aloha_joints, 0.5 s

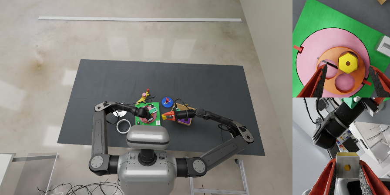R joints 29 113 -46 56 -29 56, 298 -118 309, -8 97 -25, -60 -25 -76, 29. L joints -23 165 -58 33 80 -46, 356 -13 113, 18 -29 -94, -87 -50 -1, 60. Camera 78 5 1225, 37 1 -93, 3 -100 0
[-0.410, 2.883, -1.015, 0.576, 1.405, -0.802, 0.61, 0.506, 1.964, -0.807, 0.985, -0.503, 0.972, 0.30]

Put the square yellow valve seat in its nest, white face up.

[-0.410, 2.883, -1.016, 0.576, 1.405, -0.802, 0.62, 0.458, 1.962, -0.781, 0.607, -0.699, 1.124, 0.23]
